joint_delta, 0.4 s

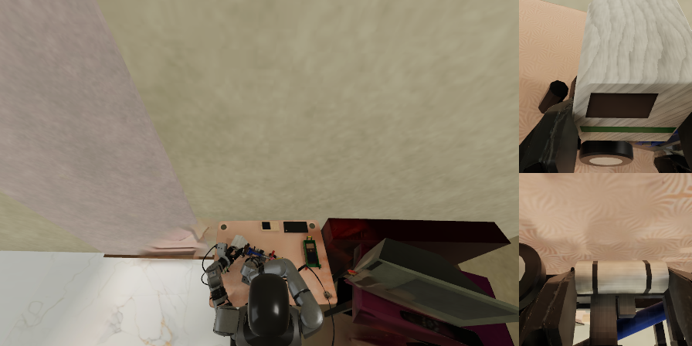R joints -97 9 115 18 -5 45 59, 272 51 29, 46 -19 -87, 38 92 0, 54. L joints -17 8 30 -13 -4 59 -51, 323 148 76, 76 -55 -33, -33 -78 53, 56. Camera -55 50 1145, 64 0 -77, 2 -100 2

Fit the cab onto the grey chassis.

R500500500500500500500459 L493499500505501495503459
